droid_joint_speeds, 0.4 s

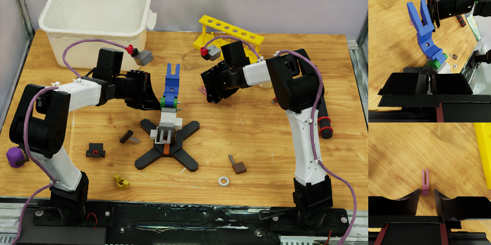R joints 25 121 74 1 -13 -13, 447 -67 18, 52 48 -71, 68 -74 0, 39. L joints -18 80 43 -2 36 -5, 297 102 132, 42 -75 -51, -61 -65 45, 0. Camera -668 0 1199, 64 2 -77, 3 -100 0

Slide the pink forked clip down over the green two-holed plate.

[-0.02, 0.00, 0.00, 0.00, -0.01, -0.01, 0.55, 0.00, 0.00, 0.00, 0.00, 0.00, 0.00, 1.00]
